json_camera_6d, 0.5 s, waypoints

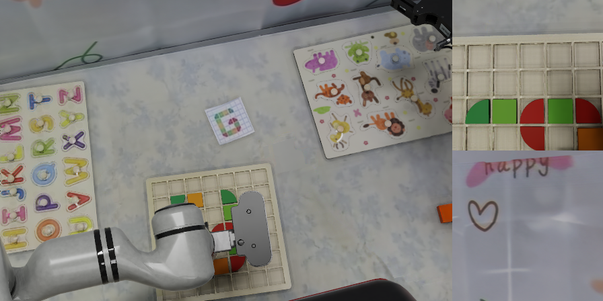R 283 -251 840, -46 -75 47, 88 -45 15, 64. L -33 168 929, 5 22 97, 13 97 -22, 24. Camera 976, 0 -28 -96
{"right": {"position": [0.283, -0.251, 0.840], "rotation": [-0.097, -0.486, -0.868, 0.882, -0.446, 0.152], "gripper": 0.064}, "left": {"position": [-0.033, 0.168, 0.929], "rotation": [0.991, -0.134, -0.022, 0.126, 0.967, -0.223], "gripper": 0.024}}

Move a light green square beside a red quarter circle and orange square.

{"right": {"position": [0.283, -0.251, 0.840], "rotation": [-0.097, -0.486, -0.868, 0.882, -0.446, 0.152], "gripper": 0.064}, "left": {"position": [-0.038, 0.188, 0.927], "rotation": [0.989, -0.144, -0.034, 0.134, 0.969, -0.208], "gripper": 0.021}}
